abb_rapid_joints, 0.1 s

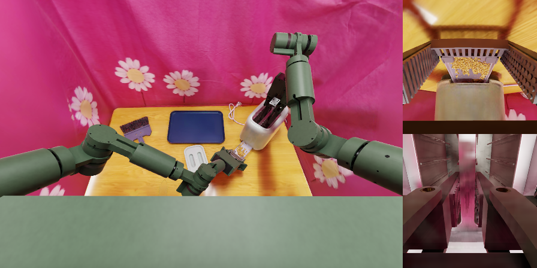R joints -37 113 117 -56 145 -101 36, 552 -317 130, 0 0 -100, 68 73 0, 12. L joints -136 -112 -143 -62 -8 50 86, 388 -168 19, 48 -46 -74, 68 73 -1, 66. Camera 63 7 745, 53 0 -85, 0 -100 0
T_ROB_R: MoveAbsJ [-37.3,112.6,116.8,-56.1,145.0,-101.1,35.5], vmax, fine, tool0;
T_ROB_R: g_MoveTo 11.9;
T_ROB_L: MoveAbsJ [-136.3,-112.3,-142.7,-61.6,-7.5,50.2,86.2], vmax, fine, tool0;
T_ROB_L: g_MoveTo 66.4;

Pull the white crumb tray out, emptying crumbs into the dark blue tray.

T_ROB_R: g_MoveTo 0.0;
T_ROB_L: MoveAbsJ [-136.5,-110.6,-142.0,-65.4,-6.1,52.3,84.4], vmax, fine, tool0;
T_ROB_L: g_MoveTo 57.9;
